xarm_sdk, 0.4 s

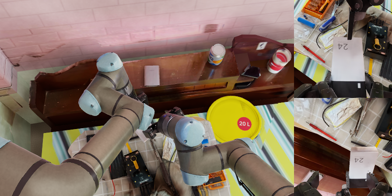R 490 -39 151, 39 25 -89, -55 84 0, 87. L 514 35 99, -35 -24 -90, -57 82 0, 62. Camera 168 21 1267, 35 -3 -94, -7 -100 0
right.set_servo_cartesian([490.1, -38.5, 150.5, -179.9, 27.6, -146.8])
right.set_gripper_position(849)
left.set_servo_cartesian([514.4, 34.7, 99.3, 179.9, -25.2, -145.4])
left.set_gripper_position(604)

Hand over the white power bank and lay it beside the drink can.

right.set_servo_cartesian([494.9, -26.9, 143.1, -179.9, 27.6, -145.2])
left.set_servo_cartesian([542.2, 9.4, 100.1, 179.7, -25.4, -145.3])
left.set_gripper_position(207)
